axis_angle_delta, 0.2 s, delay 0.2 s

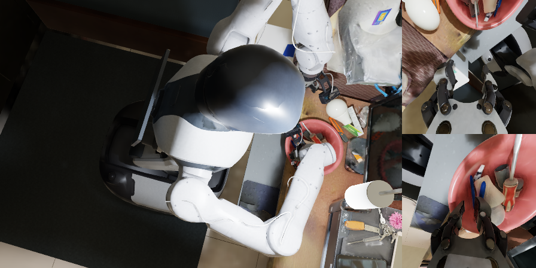R 356 73 67, -6 27 -96, 82 56 10, 21. L 301 271 194, 16 -13 -98, -64 -77 0, 59. Camera 51 -291 1393, -7 24 -97, 97 26 0

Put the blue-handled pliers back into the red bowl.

right position: 0.2 -2.5 5.3; rotation: -0.35 0.19 -0.92 1.0; gripper: 2.1
left gripper: 6.0
